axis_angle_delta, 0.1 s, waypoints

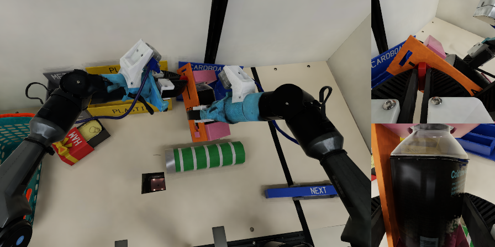R 376 -132 184, 38 53 -76, 27 -85 -45, 75. L 440 -73 241, 29 -85 -44, -89 -41 19, 7. Camera 114 -36 706, 41 -7 -91, -13 -99 2

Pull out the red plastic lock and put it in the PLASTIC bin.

right position: -0.1 0.1 -0.1; rotation: 0.49 0.86 -0.16 0.3; gripper: 3.6
left position: 0.0 0.0 0.2; rotation: -0.30 0.85 0.43 32.7; gripper: 0.0
